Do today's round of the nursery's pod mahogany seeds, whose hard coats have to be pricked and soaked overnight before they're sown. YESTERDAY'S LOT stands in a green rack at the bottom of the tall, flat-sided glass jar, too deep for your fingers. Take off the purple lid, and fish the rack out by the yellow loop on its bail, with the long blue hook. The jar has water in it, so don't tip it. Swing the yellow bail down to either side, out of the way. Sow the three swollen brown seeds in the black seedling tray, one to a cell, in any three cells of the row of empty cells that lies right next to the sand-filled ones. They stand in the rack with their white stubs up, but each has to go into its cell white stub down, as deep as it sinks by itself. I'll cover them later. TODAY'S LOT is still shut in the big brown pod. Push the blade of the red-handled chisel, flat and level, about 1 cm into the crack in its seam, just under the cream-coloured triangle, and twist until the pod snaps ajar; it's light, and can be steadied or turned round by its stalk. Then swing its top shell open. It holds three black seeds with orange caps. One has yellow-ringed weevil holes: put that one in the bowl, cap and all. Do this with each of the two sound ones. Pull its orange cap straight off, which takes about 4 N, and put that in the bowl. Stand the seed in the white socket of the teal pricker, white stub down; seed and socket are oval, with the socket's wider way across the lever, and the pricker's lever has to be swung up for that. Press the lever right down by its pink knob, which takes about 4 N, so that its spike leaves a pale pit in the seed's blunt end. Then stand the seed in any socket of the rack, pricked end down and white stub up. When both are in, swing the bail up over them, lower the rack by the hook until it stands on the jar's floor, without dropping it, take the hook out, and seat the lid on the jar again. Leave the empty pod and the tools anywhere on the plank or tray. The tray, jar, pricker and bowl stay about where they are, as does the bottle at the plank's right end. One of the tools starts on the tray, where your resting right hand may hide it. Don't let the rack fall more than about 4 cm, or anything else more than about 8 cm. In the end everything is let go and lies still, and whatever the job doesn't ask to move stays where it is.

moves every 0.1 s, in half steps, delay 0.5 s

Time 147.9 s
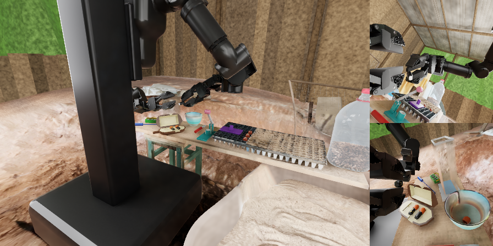C518 R499566535426556537537581454016e545508442 L487561541592468477517585451029e388511552

R498494508497498510490
R498494508497498510490
R495492511497498512490
R494490513497498512490
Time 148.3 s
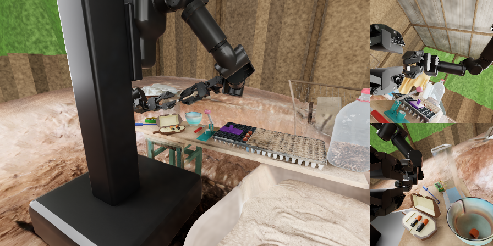C518 R496562539417544533526584453016e547508453 L487561541592468476517585451029e388511552

R497492510498500508490e514484523
R501496504e516484509
R505504497
hold
